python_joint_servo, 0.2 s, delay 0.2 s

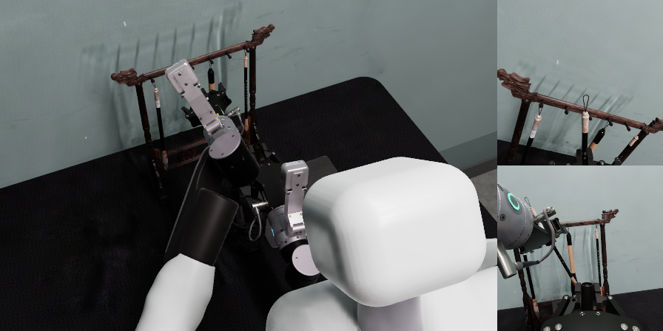R joints 33 21 -74 -99 29 -10 -74, 512 -46 247, 98 -5 18, -3 -100 -9, 17. L joints -42 7 38 -92 -63 21 60, 636 23 310, 96 -7 -28, 4 -93 38, 7. Camera -249 264 1179, 60 -23 -76, -36 -93 -1
right.servo_j([0.572, 0.371, -1.283, -1.735, 0.513, -0.181, -1.285])
right.gripper.move(0.017)
left.servo_j([-0.733, 0.120, 0.669, -1.613, -1.102, 0.370, 1.046])
left.gripper.move(0.007)

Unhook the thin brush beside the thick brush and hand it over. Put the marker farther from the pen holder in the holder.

right.servo_j([0.450, 0.301, -1.219, -1.590, 0.406, -0.272, -1.204])
right.gripper.move(0.000)
left.servo_j([-0.720, 0.108, 0.615, -1.687, -1.216, 0.291, 1.095])
left.gripper.move(0.000)
